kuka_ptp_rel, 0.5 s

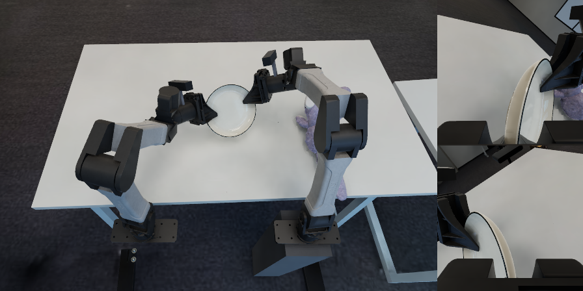R joints 6 114 89 -34 -60 -29, 417 -71 137, 17 89 -43, 84 -36 -40, 10. L joints -15 92 41 30 33 -20, 371 46 115, 62 -72 -31, -53 -67 51, 14. Camera -184 33 846, 51 -1 -86, 1 -100 1

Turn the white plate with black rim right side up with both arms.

R: PTP_REL {A1 0.69, A2 8.75, A3 12.77, A4 -20.08, A5 3.35, A6 -2.40}
R: GRIP(31.7)
L: PTP_REL {A1 0.21, A2 1.42, A3 0.77, A4 -6.36, A5 2.67, A6 -9.01}
L: GRIP(0.0)
